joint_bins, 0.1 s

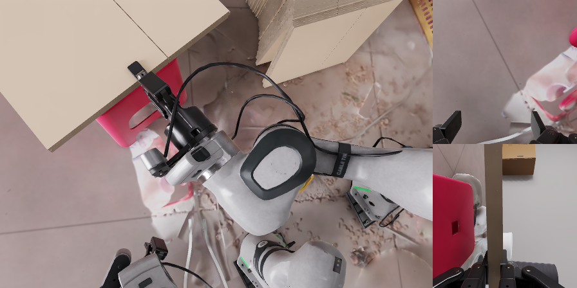R joints 67 28 -16 -84 -98 141 24, 586 380 481, 97 24 -11, 11 4 99, 16. L joints 37 -41 15 -160 14 134 1, 241 568 300, 17 21 -96, 64 -77 -6, 89. Camera 403 399 921, 1 -19 -98, -45 -88 17

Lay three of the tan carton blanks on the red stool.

128 131 128 126 123 127 135 0 128 128 128 128 128 128 128 253
